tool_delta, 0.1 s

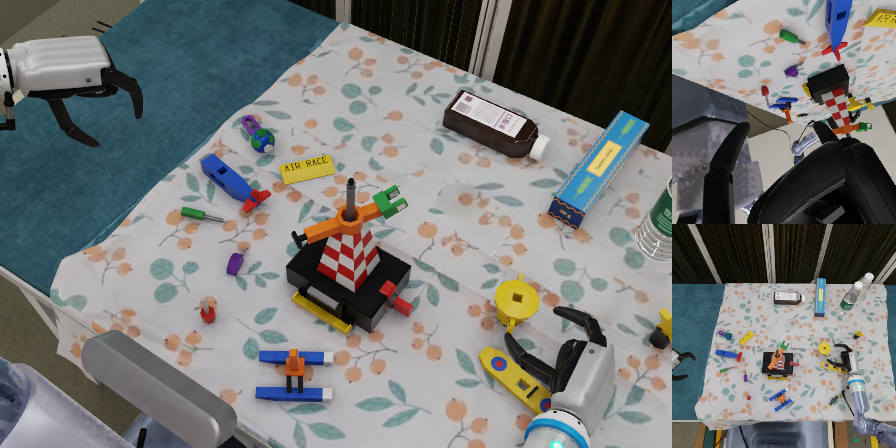R 245 764 381, -47 0 88, 88 1 47, 66, tips -36 52 130, -37 135 138, -33 84 80, -50 84 71, -68 90 65. L -282 657 611, 54 67 -51, 81 -25 53, 55, tips 47 53 130, 50 128 138, 39 83 80, 54 84 68, 70 91 59. Camera 822, 0 82 57, 100 0 0

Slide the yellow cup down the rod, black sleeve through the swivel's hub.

R499500504500500500508t500500500i500500500 L500500500500500500505t500501500i500499500m500500500
